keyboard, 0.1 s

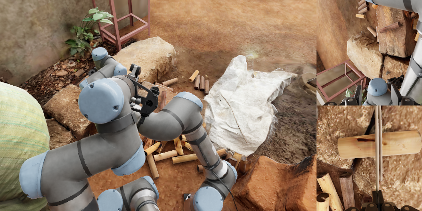R -262 901 712, 2 100 0, 18 0 98, 4. L -71 473 417, 7 68 73, -39 70 -60, 46. Camera 1100, 2 82 57, 100 -3 0

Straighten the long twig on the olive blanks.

R> x4
